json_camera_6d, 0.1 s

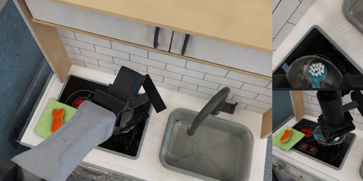R -59 77 764, 14 7 99, 46 88 -13, 35. Camera 823, 0 -42 -91
{"arm": {"position": [-0.059, 0.077, 0.764], "rotation": [0.875, -0.476, -0.088, 0.464, 0.876, -0.130], "gripper": 0.035}}

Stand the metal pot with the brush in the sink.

{"arm": {"position": [-0.056, 0.065, 0.724], "rotation": [0.846, -0.499, -0.187, 0.483, 0.867, -0.127], "gripper": 0.036}}
